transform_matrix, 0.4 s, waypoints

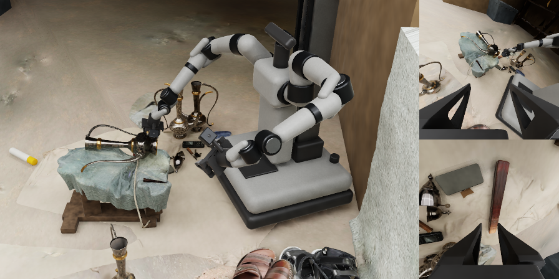R 446 -373 147, 28 -9 -96, 94 -19 29, 32. L 392 297 500, 35 -83 -43, -80 -50 33, 77. Camera 781 1444 1393, -27 -78 -56, -94 33 0
right matrix: 0.210 0.938 0.275 0.446 0.977 -0.192 -0.090 -0.373 -0.032 0.288 -0.957 0.147; gripper: 0.032
left matrix: 0.489 -0.799 0.349 0.392 -0.231 -0.505 -0.832 0.297 0.841 0.326 -0.432 0.500; gripper: 0.077

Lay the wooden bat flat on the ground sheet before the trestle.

right matrix: 0.283 0.903 0.323 0.467 0.959 -0.266 -0.094 -0.396 0.001 0.336 -0.942 0.118
left matrix: 0.488 -0.800 0.348 0.392 -0.233 -0.504 -0.832 0.297 0.841 0.325 -0.432 0.500; gripper: 0.078
